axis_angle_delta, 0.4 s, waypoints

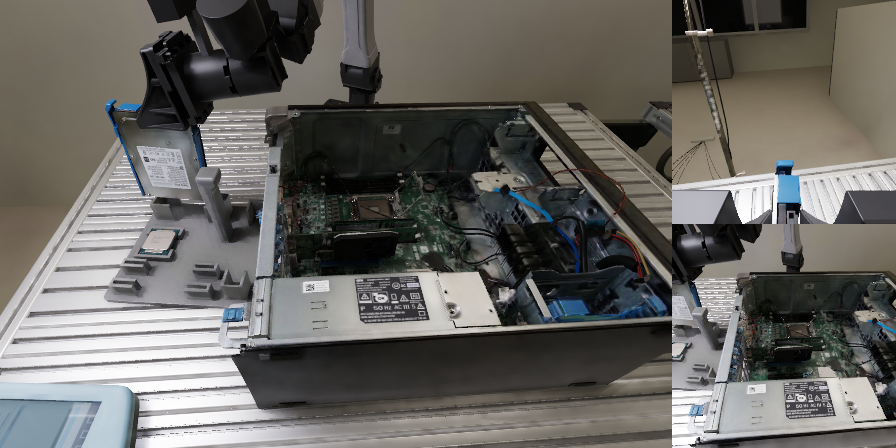R 448 -158 201, 35 -92 -17, -94 -35 -5, 21. Camera 747 245 451, -64 -26 -73, -39 92 2

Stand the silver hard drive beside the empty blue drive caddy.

position: -1.4 5.7 9.7; rotation: -0.25 0.01 0.97 27.8; gripper: 0.0
